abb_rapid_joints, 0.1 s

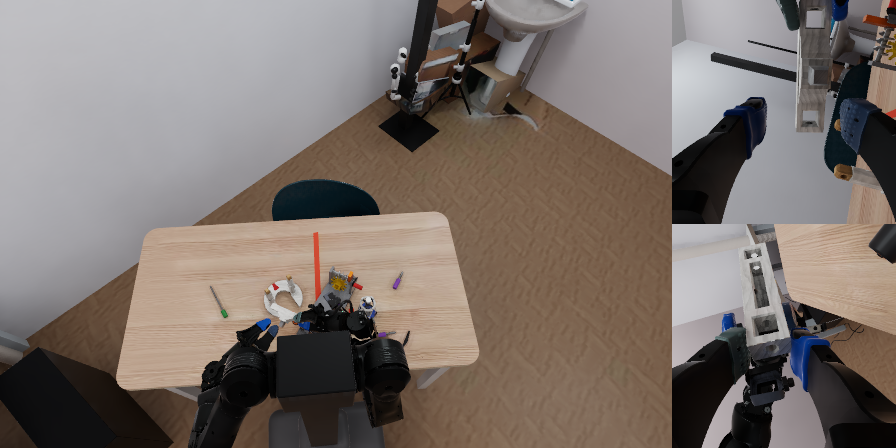R joints -13 5 -9 121 70 -28 -65, 180 47 226, 18 91 -36, -23 -32 -92, 27. L joints 33 -30 -7 93 41 26 -67, 176 132 215, 63 -76 14, -5 -23 -97, 51. Camera -162 -38 1334, 50 -3 -86, -8 -100 -1
T_ROB_R: MoveAbsJ [-12.6,5.2,-9.0,120.6,70.1,-27.7,-64.6], vmax, fine, tool0;
T_ROB_R: g_MoveTo 27.0;
T_ROB_L: MoveAbsJ [32.6,-29.6,-7.2,92.8,41.3,26.2,-66.7], vmax, fine, tool0;
T_ROB_L: g_MoveTo 50.7;

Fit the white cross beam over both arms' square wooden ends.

T_ROB_R: MoveAbsJ [-12.6,4.8,-9.0,121.0,70.1,-27.4,-64.1], vmax, fine, tool0;
T_ROB_R: g_MoveTo 0.0;
T_ROB_L: MoveAbsJ [31.4,-28.3,-6.9,92.5,42.8,28.2,-68.0], vmax, fine, tool0;
T_ROB_L: g_MoveTo 51.7;
